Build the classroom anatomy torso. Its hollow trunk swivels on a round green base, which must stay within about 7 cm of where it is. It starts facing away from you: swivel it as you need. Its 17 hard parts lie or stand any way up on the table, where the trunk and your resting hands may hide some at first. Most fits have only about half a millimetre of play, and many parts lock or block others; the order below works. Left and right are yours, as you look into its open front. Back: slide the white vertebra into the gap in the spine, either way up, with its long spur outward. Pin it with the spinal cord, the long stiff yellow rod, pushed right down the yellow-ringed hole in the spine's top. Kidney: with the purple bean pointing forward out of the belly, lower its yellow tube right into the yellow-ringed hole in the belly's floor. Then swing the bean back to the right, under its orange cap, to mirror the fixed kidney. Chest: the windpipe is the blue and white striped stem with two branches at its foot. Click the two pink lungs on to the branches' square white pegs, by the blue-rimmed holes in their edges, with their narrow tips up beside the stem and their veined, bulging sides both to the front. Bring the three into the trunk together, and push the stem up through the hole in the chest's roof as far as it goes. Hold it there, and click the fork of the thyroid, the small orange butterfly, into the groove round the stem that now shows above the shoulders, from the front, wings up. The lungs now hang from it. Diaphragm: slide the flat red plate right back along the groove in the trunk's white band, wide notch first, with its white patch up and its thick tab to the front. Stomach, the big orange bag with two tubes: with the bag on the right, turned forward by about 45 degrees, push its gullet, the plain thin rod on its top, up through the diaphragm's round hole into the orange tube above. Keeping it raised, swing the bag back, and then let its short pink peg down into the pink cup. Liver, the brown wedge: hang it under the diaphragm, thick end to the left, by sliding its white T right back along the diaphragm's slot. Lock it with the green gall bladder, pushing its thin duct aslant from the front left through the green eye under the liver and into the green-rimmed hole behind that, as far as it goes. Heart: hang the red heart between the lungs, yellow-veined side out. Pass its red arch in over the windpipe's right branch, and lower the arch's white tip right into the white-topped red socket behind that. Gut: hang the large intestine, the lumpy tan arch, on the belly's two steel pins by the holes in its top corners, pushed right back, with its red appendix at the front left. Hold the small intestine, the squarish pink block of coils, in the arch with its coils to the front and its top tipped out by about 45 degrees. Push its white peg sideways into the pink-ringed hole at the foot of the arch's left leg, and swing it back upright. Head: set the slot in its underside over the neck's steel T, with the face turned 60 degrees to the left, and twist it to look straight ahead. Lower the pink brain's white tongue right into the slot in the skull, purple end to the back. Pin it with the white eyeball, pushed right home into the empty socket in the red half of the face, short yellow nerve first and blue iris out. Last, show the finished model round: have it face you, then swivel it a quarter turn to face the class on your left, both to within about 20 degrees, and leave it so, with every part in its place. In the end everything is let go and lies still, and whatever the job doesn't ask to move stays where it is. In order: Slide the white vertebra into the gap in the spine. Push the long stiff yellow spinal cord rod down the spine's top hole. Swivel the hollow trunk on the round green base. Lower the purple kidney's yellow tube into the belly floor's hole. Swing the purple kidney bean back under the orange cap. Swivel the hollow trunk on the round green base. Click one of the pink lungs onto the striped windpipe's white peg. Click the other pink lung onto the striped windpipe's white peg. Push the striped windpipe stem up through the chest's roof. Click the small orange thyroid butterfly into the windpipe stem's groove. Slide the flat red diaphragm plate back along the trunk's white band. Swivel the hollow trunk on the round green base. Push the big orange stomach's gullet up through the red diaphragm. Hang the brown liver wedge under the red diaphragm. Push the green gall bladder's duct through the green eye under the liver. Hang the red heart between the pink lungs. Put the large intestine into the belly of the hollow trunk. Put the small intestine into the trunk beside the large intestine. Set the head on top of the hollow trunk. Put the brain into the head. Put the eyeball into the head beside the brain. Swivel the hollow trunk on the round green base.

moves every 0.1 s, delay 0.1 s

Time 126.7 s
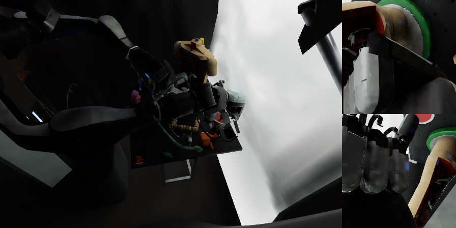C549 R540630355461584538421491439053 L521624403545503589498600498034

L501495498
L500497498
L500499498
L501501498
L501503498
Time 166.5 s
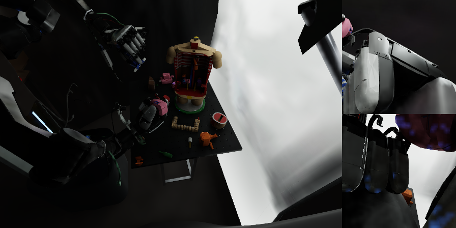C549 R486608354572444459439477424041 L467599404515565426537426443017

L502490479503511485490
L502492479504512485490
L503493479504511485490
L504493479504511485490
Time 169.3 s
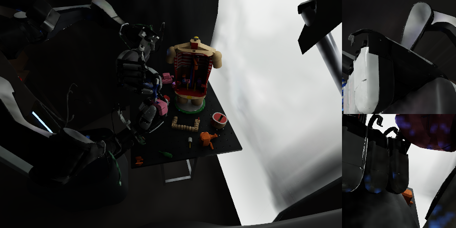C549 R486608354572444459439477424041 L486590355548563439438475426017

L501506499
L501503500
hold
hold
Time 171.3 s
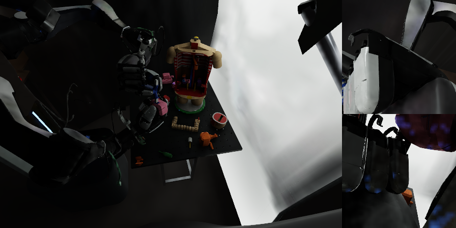C549 R486608354572444459439477424041 L486593357553556436434479428017

L500504499
L500503500
L500503501
L500503502
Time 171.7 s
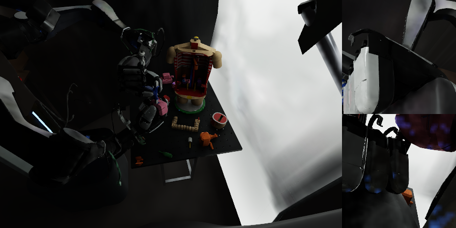C549 R486608354572444459439477424041 L486594357553556436434480428017

L500502502
L500502502
L500503502
L500504501
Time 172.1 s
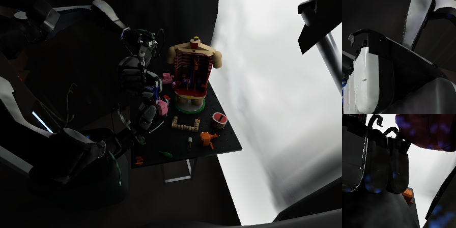C549 R486608354572444459439476424041 L485595357553556436434479428017

L500505499
L500504499
L500503500
L499502500
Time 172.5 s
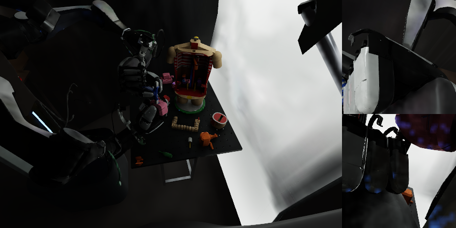C549 R486608354572444460439476424041 L486595358553555436434479428017

L500502500
L500502500
L500502500
L500502500
L500502500
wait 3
L500501502
L500500503
L499501504
L499502504
L499503502
L499503500
L500501499
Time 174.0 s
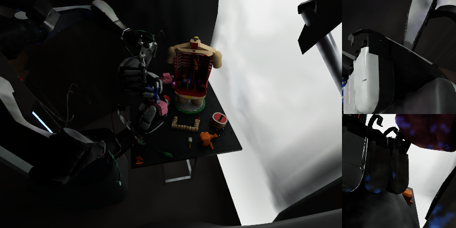C549 R486608353572444459439476424041 L486596359553556436434479427017

L500502499
hold
hold
hold
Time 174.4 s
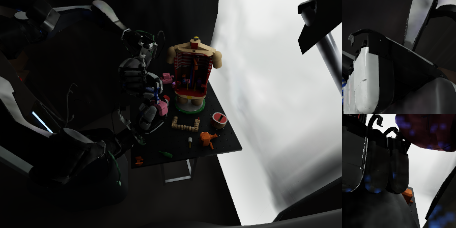C549 R486608353572444459439476424041 L486597359553556436435479427017

hold
L499501499
L498503498
L498505498
L498506498
L498507497
L498508497
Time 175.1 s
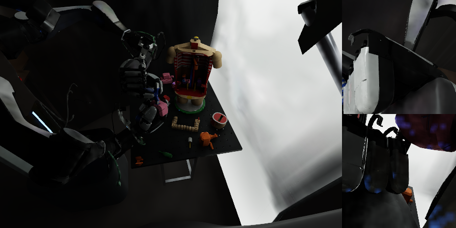C549 R486608353573445459439476425041 L486597359554555436435479427017

L497509497
R499498501 L497511497
R498498501 L497512497
R498498501 L497513497503500502490
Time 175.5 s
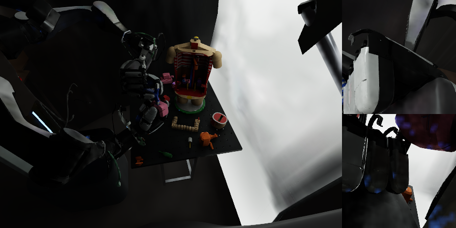C549 R487609353573445459439475425041 L486598358554554435435478428017

R498498502 L498512497503500502490
R499497502 L497512497503501502490
R499497502 L497512498503501501490
R499498501 L497511498503500501490
R499498501 L497512497503500501490
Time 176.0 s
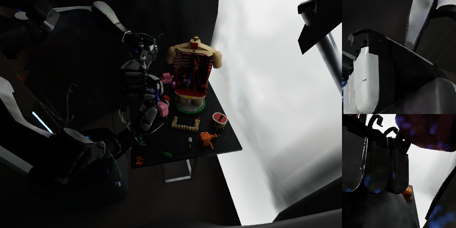C549 R487609353573445459439475425041 L486598358554553435435478428017

R499498501 L498512498503500501490
R499499502 L497512498503501502490
R499499501 L497512498503500502490
L497512497504500502490
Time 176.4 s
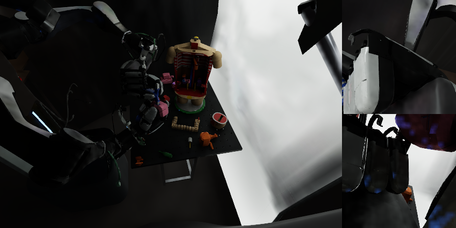C549 R487609353573445459439475425041 L486598358554553435435477428017

L497512497504500501490
L498512497504500501490
L498512497504501501490
L497512497504501501490
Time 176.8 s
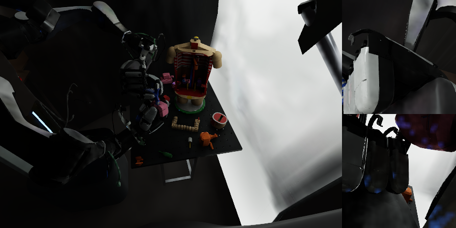C549 R487608353572445459439476425041 L486598358554553435435477428017

L497510498503501501490
L497507498503500501490
L498505499504500501490
L498504499504500501490
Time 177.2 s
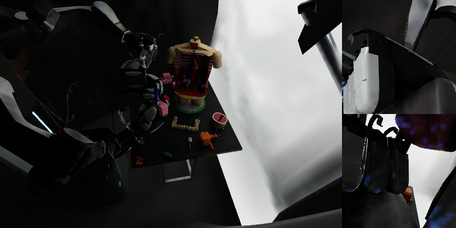C549 R486608353572444459439476425041 L486597359553554435435477428017

L499505499503497501490
L499507498503493502490
R501502500 L499506498502491502490
R502504498 L500503500501490502490
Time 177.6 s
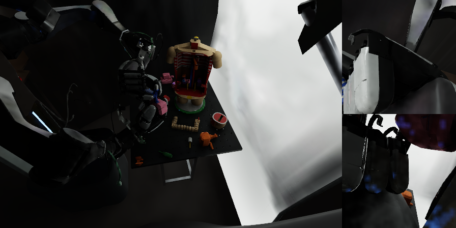C549 R486607354572443460439477424041 L485598358555557439438478424017

R502504498 L500503500501497501490
R501503499 L500502500501505500490
R502503498 L500501500500509498490
R502502498 L500501499500509498490
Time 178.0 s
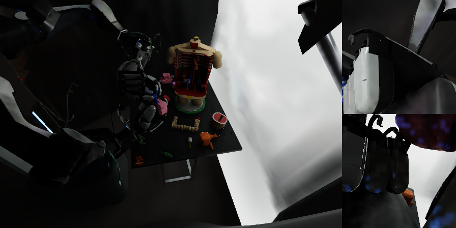C549 R486608354572444460440476424041 L485599358556557440439478424017

R502502498 L500501498500509498490
R502501498 L500500498500509498490
R501501498 L500500499500509498490
L500500499499509497490
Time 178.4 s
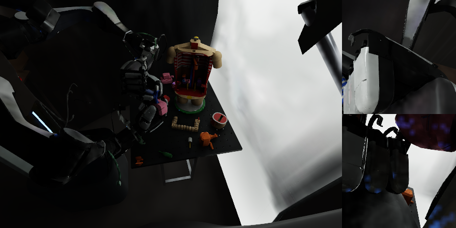C549 R486608354572444460439476424041 L485599358550556433431479431017

L500500499500503499490
L499501500501496500490
L499500501501492501490
L499500501501491502490
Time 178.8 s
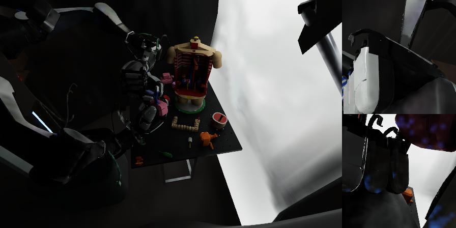C549 R486608353572444459439476424041 L485599358549555433430480432017

L499500501501494501490
hold
hold
hold
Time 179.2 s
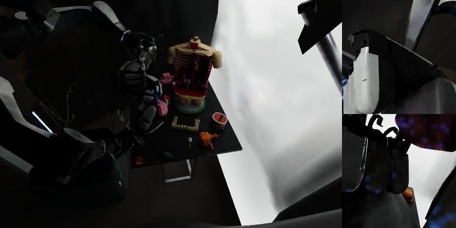C549 R486608354572444460439476424041 L485599358553556436434479427017

hold
L500503500
L500506498
L500508498
L499510497
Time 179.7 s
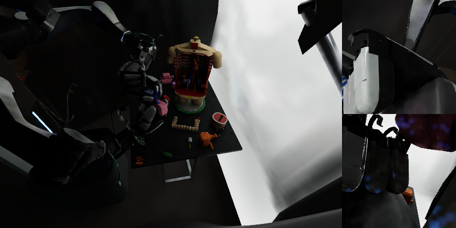C549 R486608354572444460439476424041 L485599358553556436435479427017

L498508497501497502490
L497507498501493503490
R499497501 L499506499502498502490
R499498501 L499506499502505500490
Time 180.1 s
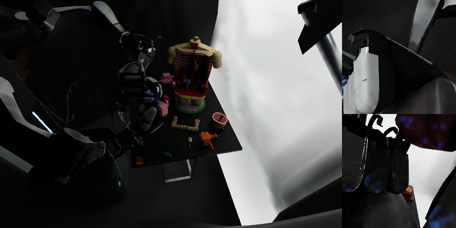C549 R486609353573445459439475425041 L485600357556556438438478424017

R500498501 L498506499501509499490
L499506498501509498490
L499506498501503500490
L498507498502497502490
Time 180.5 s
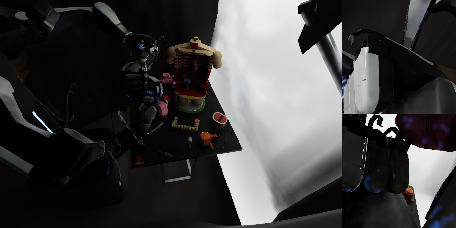C549 R486608353573445459439475425041 L486600358552554434432479430017

L499507499502496502490
L498507499502498501490
L498508499
L499508499
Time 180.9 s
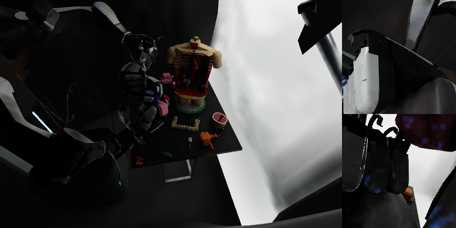C549 R486608353573445459439476425041 L486600358554554435434479428017

L499508499
L499508499
L499507499
L499506499
L499506499
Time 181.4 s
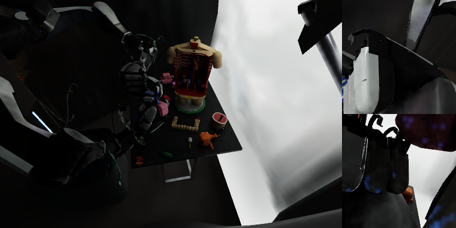C549 R486609353573445459439475425041 L486600358554555436435478427017

L498506499
L498505499
L499505499
L499505499
L499505499
L498505499
L498505499
L499505499
L499505499
L499501500
L499497501
L499494502
L500491503
L500493502
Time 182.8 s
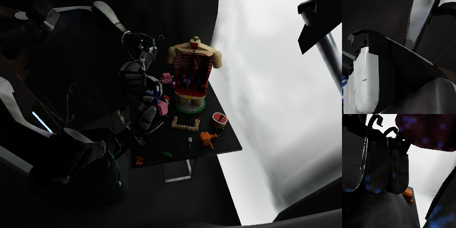C549 R486608354572444460439476424041 L485599358553556436435479427017

R501502499 L501495501
R501503498 L501496501
R501503499 L501496501
R501503499 L501496501
R501502499 L501496501
R501502499 L501496501
R501502499 L501496501
R501502499 L501497501
R501502499 L501497501
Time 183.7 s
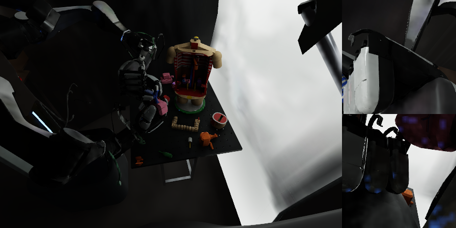C549 R486607354572444460439477424041 L485599358553557437435479427017

R501502499 L500497500
R501502499 L500497500
R501502499 L500497500
L500498500
L500498500
L500498500
L500498500
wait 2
L500500500
L500502499
L500502499500500500520
L500502500500500500520
L500502500500500501513
L500501499500500501509
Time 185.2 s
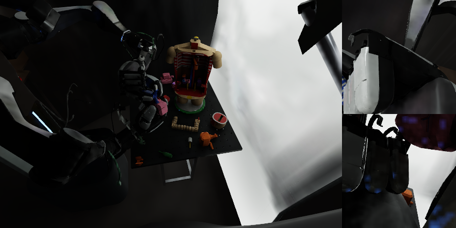C549 R486607354572444460439477424041 L485599358553557437435480427024

L500501499500500500506
L500500499500500500505
L500501500500500500505
hold
L498495504
L496488507
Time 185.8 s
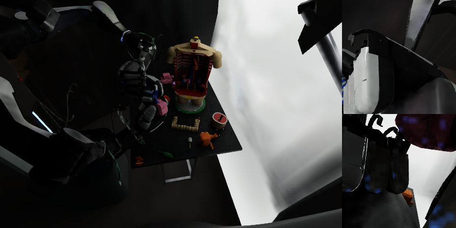C549 R486607354572444460439477424041 L485599358553557437435479427028

L492480513
L490473518
L505470526502493502522
L522470531505487505522
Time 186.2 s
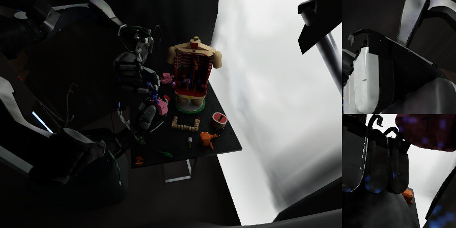C549 R486608354572444460439476424041 L482592362551559438436479427030

L532466533502482504517
L534463532499480503511
L531465530496481504508
L529466528494482503506
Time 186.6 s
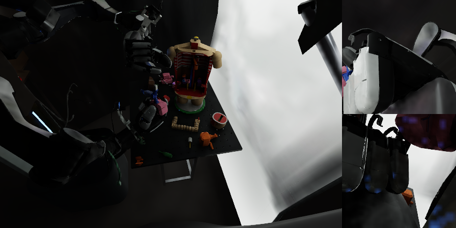C549 R486608354572444460439476424041 L493580374559565452456475414044

L527469529493482504505
L526470529492482504505
L523472530491482504500
L522474530491483504500
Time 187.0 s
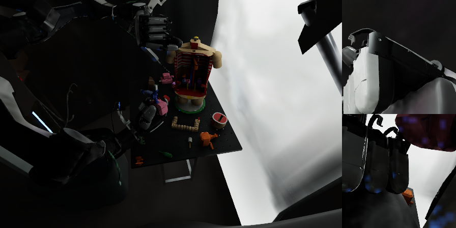C549 R486608354572444460439476424041 L504569384565565460480465409046

L520477530490484505500
L519479530490484505500
L511487519494490503500
L510490520494490504500
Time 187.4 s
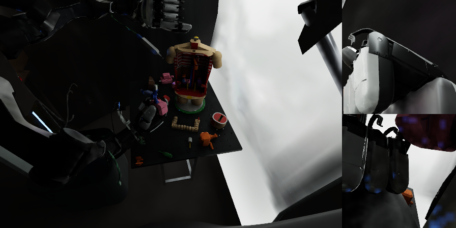C549 R486608354572444460439476424041 L511561395568565466501453412046

L512489524492487506500
L514488530490485507500
L513490533489485507500
L512495532490485508500
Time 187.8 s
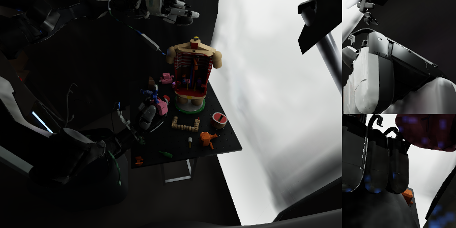C549 R486608354572444460439476424041 L516557404568567470520444420046

L510498531490485509500
L508502530490485509500
L507504529490486510500
L505509527491487511500
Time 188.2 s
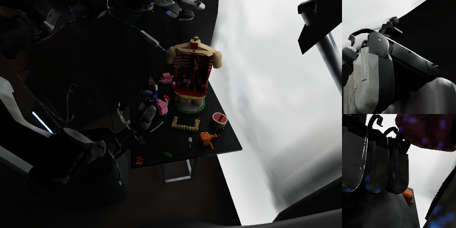C549 R486608354572444460439476424041 L520558416564572473543437435046

L504510527492487511500
L502514526491487512500
L500516525491487512500
L498520522492488513500
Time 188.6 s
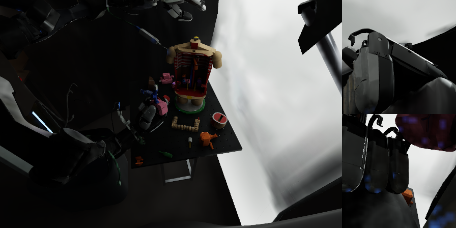C549 R486608354572444460439476424041 L521563426557578475563439452046

L497522521493488513500
L495525518492488514500
L493526518493488514500
L491529515494489514500
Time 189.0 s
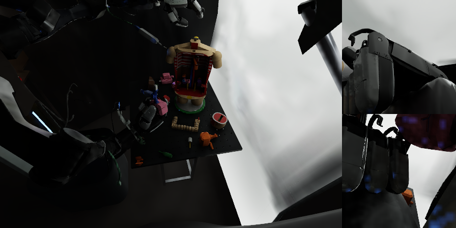C549 R486608354572444460439476424041 L520572433546585474580448470046

L490530513493489514500
L489533512494489515500
L487533512495488515500
L486535510495488514500
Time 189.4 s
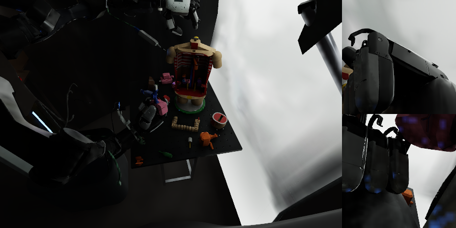C549 R486608354572444460439476424041 L516584439533590471592463488046

L486535508495489514500
L490523504498494509500
L491522503498493508500
L488528504497491509500
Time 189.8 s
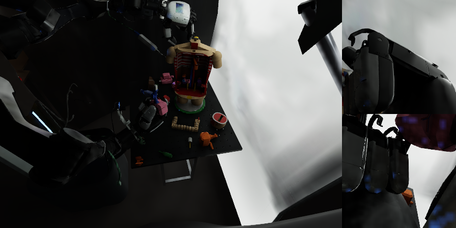C549 R486608354572444460439476424041 L511595442522592469597478503046

L489526505498492508500
L490527505498492508500
L489530504498490508500
L489531504499491508500
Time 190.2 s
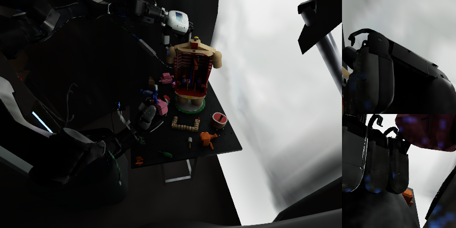C549 R486608354572444460439476424041 L507606443516593466598489516046

L490533504499492506500
L492534503498491504500
L491534503500492504500
L494523502501495503500
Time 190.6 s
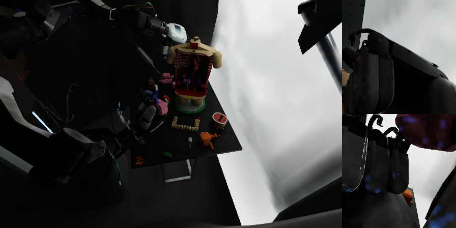C549 R486608354572444460439476424041 L503619444514592464596497529046

L496519500500498502500
L498518499499498500500
L498518500
L497515501501499501500
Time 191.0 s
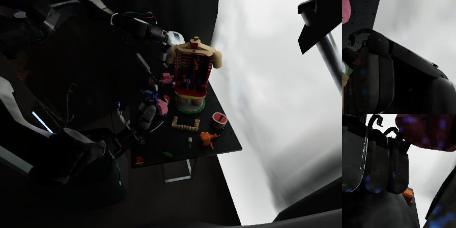C549 R486608354572444460439476424041 L501626444514592463594499534046

L498512500500499500500
L499509499
L499508500
L499508499500499500500
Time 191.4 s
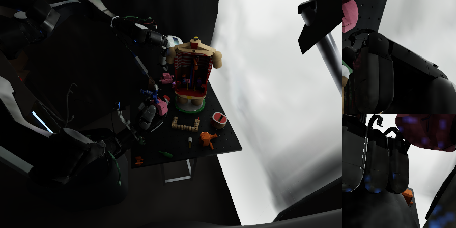C549 R486608354572444460439476424041 L500631444515592463593499535047

L499508499
L499508500
L500504501
hold
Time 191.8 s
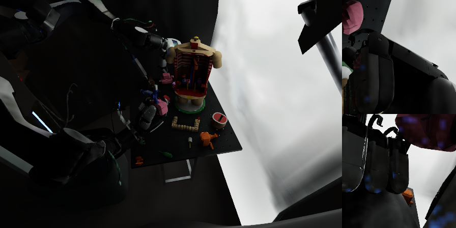C549 R486608354572444460439476424041 L500634444515592463593500536047

hold
hold
L512501509498493499500
L524502518497487499500
L519501516498490500500
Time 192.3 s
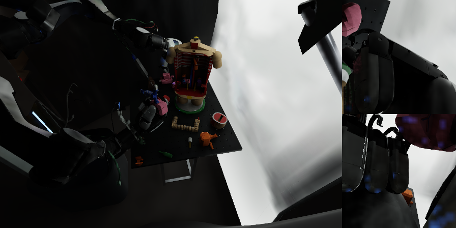C549 R486608354572444460439476424041 L503634446517591462591500541047

L521507511498491499500
L527513509497489499500
L524513507498491499500
L524517504499491499500
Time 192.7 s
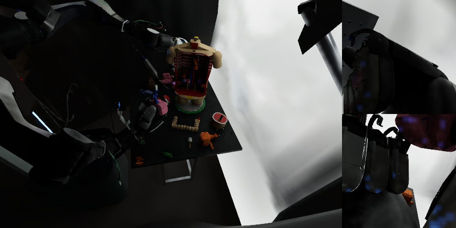C549 R486608354572444460439476424041 L512637451525589462584500554047

L526522502499490499500
L524521500499492499500
L515524495500497499500
L509528492
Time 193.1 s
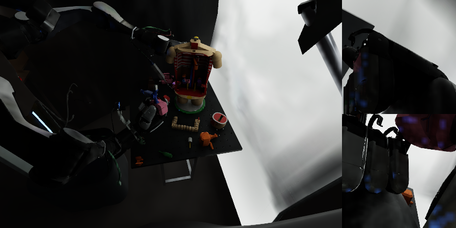C549 R486608354572444460439476424041 L520644453531588463577499564047

L504525494
L502516495
L502510497
L502509498
